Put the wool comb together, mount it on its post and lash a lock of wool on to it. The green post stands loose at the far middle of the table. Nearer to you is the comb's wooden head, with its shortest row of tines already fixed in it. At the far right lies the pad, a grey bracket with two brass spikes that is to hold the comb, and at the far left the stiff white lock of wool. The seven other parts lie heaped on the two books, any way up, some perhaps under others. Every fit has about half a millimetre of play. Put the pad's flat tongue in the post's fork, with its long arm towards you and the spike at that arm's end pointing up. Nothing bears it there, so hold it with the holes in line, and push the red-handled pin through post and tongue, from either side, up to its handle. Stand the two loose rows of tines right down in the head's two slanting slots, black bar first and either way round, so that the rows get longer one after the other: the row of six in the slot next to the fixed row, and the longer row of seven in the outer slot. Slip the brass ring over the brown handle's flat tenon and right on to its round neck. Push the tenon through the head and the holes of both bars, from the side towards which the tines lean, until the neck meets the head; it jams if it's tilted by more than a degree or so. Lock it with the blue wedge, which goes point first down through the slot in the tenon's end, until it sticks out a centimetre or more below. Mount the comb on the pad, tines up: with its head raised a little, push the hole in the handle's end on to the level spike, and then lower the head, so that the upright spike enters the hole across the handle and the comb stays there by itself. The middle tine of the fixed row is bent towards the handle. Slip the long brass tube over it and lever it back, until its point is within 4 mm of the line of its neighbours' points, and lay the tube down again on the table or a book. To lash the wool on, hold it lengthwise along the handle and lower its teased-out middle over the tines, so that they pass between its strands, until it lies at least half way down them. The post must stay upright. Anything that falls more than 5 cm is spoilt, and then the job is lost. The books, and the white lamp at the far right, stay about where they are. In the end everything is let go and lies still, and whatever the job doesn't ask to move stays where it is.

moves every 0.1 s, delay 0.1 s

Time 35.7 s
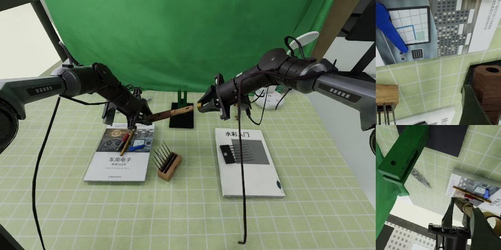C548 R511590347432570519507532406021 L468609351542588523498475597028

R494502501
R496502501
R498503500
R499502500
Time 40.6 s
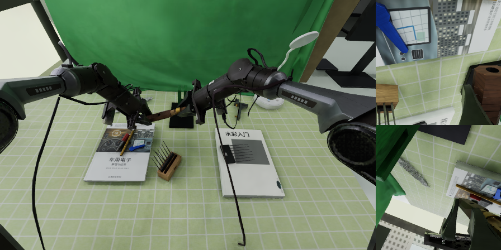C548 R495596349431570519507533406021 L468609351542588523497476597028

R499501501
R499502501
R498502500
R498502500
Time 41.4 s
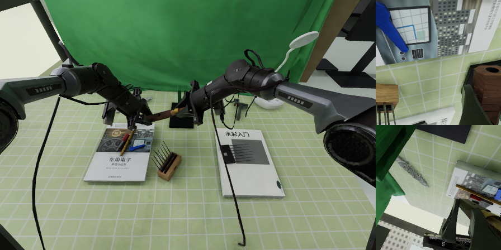C548 R493597349431570519508533406021 L468609351542588523497476597028

R498501501
R498501501
R498501500
hold
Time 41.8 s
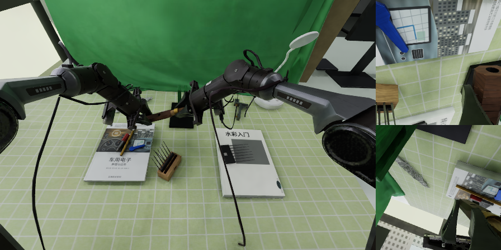C548 R493598349432571519508533406021 L468609351542588523497476597028

hold
hold
hold
hold
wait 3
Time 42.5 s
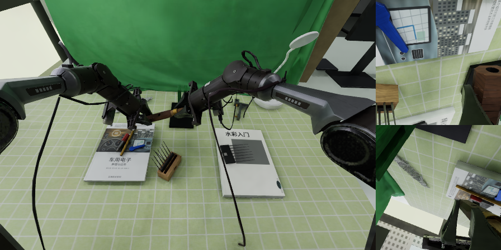C548 R492598349432570519508533406021 L468609351542588523497476597028

hold
R500500500
R499500500
R496501500
R495502501
R494502501
R494502501
R496501501
R497501501
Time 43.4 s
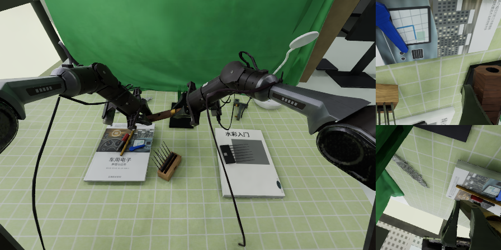C548 R491599349432571519508533406021 L468609351542588523497476597028

R498501500
R498501500
R498501500
R498501500
R498501500
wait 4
R499500500499500500514
R499500500499500500512
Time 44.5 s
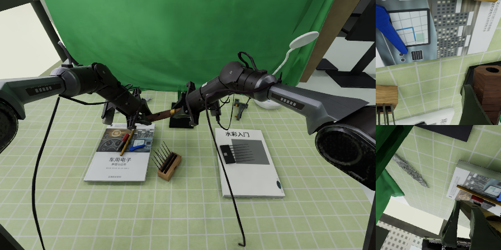C548 R491599349432570519508533406022 L468609351542588524497475597028

R500500499499500500510
R503500499
R504501500 L497500501
R504501500 L497500501
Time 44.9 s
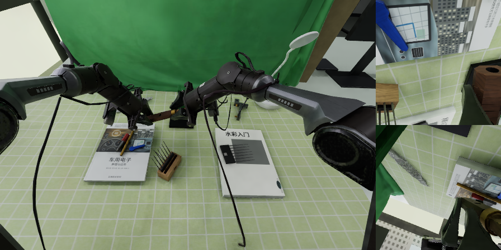C548 R489599349431570519508533406032 L469609351542588523498475597028

R504501500 L497500501
R504501500 L497500501
R503501499 L498500501
R502501499 L498500501
R501500498
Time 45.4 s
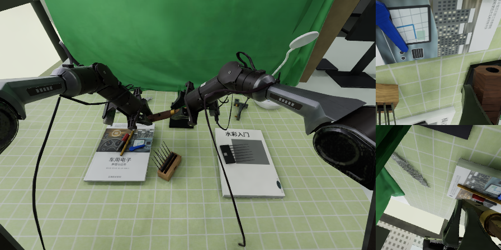C548 R490599349432570519507532406032 L469609351542588523497476597028

hold
hold
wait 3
R503496499501499500500
R506494497
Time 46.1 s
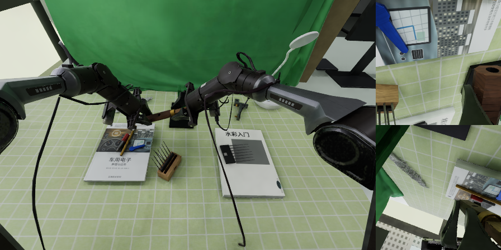C548 R490599349432571518508532406032 L468609351542588523497476597028

R513487496
R518481495
R528483494500499496540
R536488493500499493540
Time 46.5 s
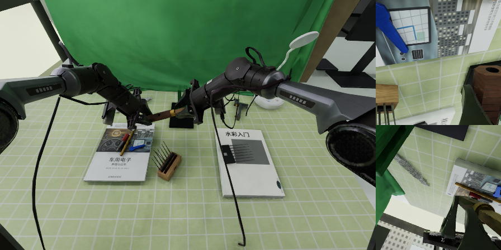C548 R496594348432571519508532406047 L468609351542588523497476597028

R541500492498499490540
R543509492497500488533
R542514491496500487520
R541517489496501487507
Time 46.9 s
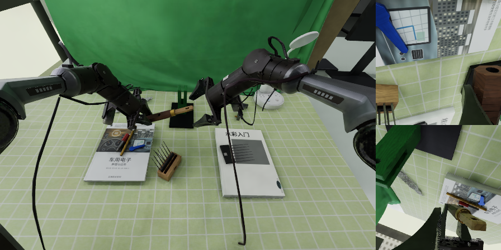C548 R510594345441579516513529405099 L468609351542588523497476597028

R540518487495501487500
R539519486494501487500
R527514491496500491500
R526514489495500491500
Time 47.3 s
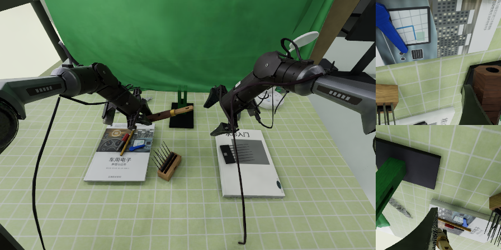C548 R522600341452587512516522404099 L468609351542588523497476597028

R529516486494501491500
R534519482492501489500
R526515487494501492500
R523513488495500492500
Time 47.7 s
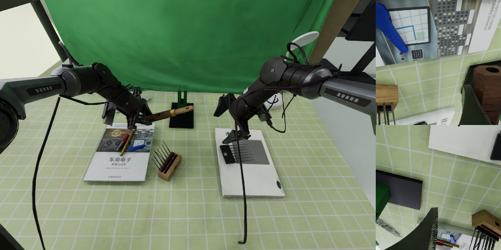C548 R531605336461592506517514402099 L468609351542588523497476597028

R520512488495500493500
R520511487495501494500
R518511488495501494500
R516509490496501495500
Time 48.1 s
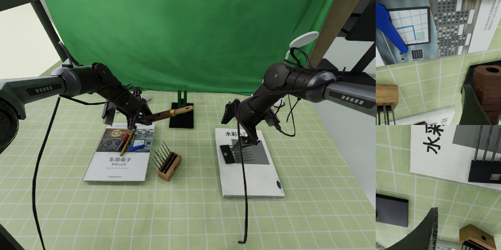C548 R537608332467594502517508402099 L468609351542588523497476597028

R512507492497500496500
R508504495498500497500
R506504496498500498500
R507504495498500498500
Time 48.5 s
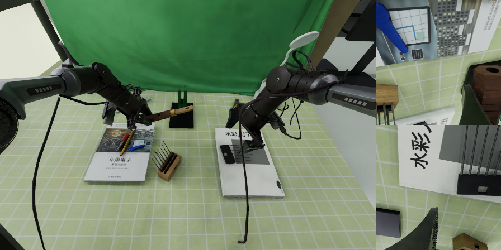C548 R540609331470595500518505402099 L468609351542588523497476597028

R508505494497500497500
R508504494497500497500
R508504494497500497500
R506504496
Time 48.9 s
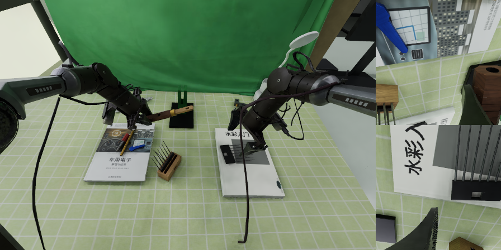C548 R542610329472596498518503402099 L468609351542588523497476597028

R504503498
R502502499
R501501499
R501502499
R501501499
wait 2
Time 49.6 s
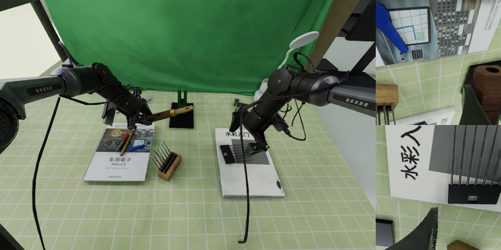C548 R543611328473596496518501402099 L468609351542588523497476597028

hold
hold
R498507500500500500491
R497513499500500500491
R494521499500500500495
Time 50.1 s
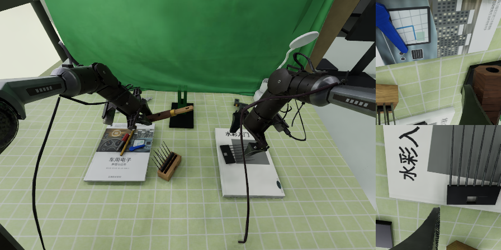C548 R543612327474596495518500402091 L468609351542588523497476597028

R492525501
R491525502
R492520502
R492517502
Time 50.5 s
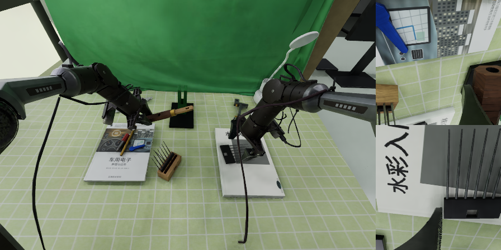C548 R543619327475597495517499401091 L468609351542588523497476597028

R492514502
R492512502
R492511502
R493511501
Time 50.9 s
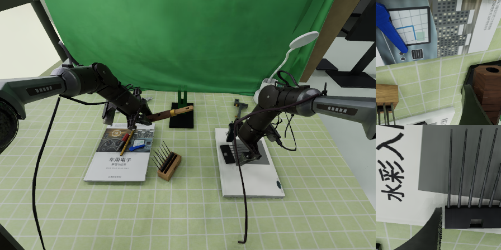C548 R542622327475597495517499401091 L468609351542588523497476597028

R493509501
R494508501
R494507501
R494506501
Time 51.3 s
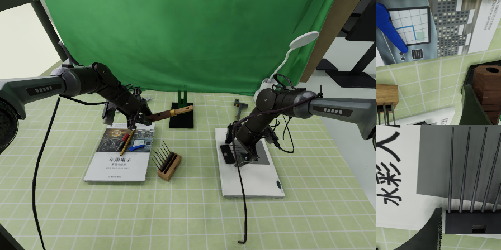C548 R541624327475597495517499401091 L468609351542588523497476597028

R494505501
R495503501
R495503501
R495503501
R495502501
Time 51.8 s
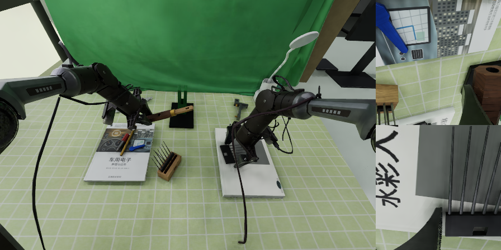C548 R541625327475597495517500401091 L468609351542588523497476597028

R496502501
R498501501
hold
hold
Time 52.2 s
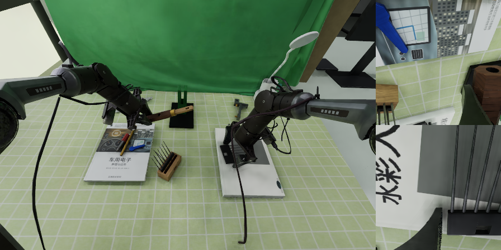C548 R540625327474597496517500401091 L468609351542588523497476597028

hold
R500501500499499500460
R500501500499499500460
R500501500499500500460
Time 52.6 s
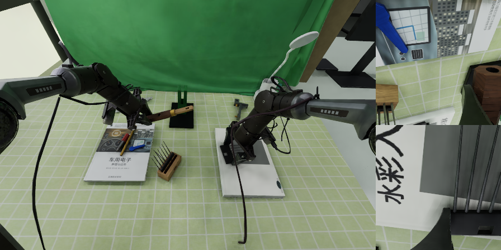C548 R540625328474596497517501402073 L468609351542588523497476597028

R500500499499500500460
R500500499499499500460
R500500499499500500460
hold
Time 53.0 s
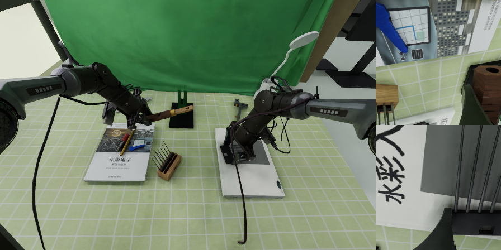C548 R540625328474596496518501402073 L468609351542588523497476597028

hold
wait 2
R500496499 L496494505500499500490
R501492499 L491489509500498500490
R501486499501499499490 L483481516500496500490
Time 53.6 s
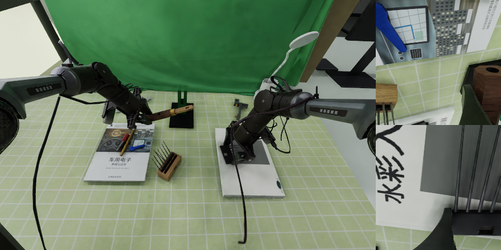C548 R540625327474596495518500402073 L468608352543587524497475597028

R501481501 L477476519500494501490
R501477504504499499490 L473475521499493502490
R503478507509494497490 L476479517499494502490
R505481508514490495490 L480483513499495501490
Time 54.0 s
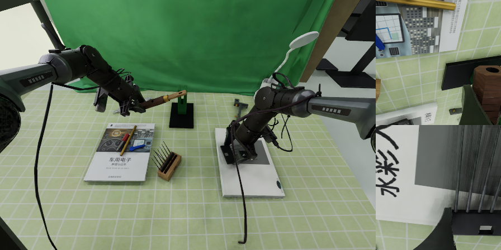C548 R540622327475597494520499402073 L461599360541587527491474596028

R506485509517486493490 L488491506498497501490
R506489510519483492490 L493497502
R505490512521482492490 L496501500
R504489513521481493490 L497502500
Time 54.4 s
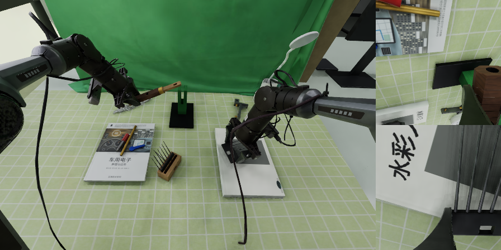C548 R541620327483598504537510408073 L458597361541587527489476596028

R503487514521481493490 L498502500
R501486515521480493490 L497501500
R499485515521480494490 L498501500
R497484515521480494490
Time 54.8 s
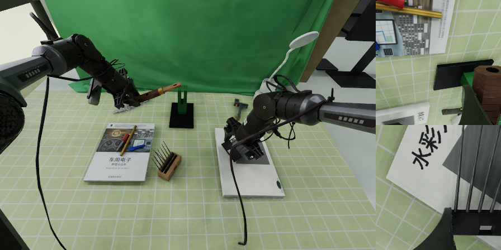C548 R542619329487598516554520418073 L458597361540588526489476596028

R495482515520480494490
R493481515520479494490
R491481515520479495490
R490481514520478495490
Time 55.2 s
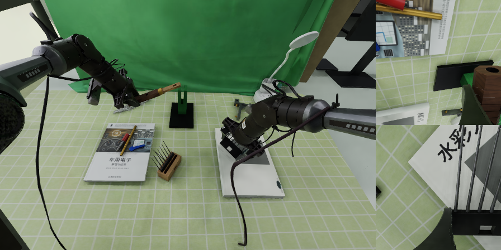C548 R540616331489594531574529439073 L458597361540588526489476596028

R487480514520478495490
R485479513520478495490
R483479512519478496490
R481479511519478496490
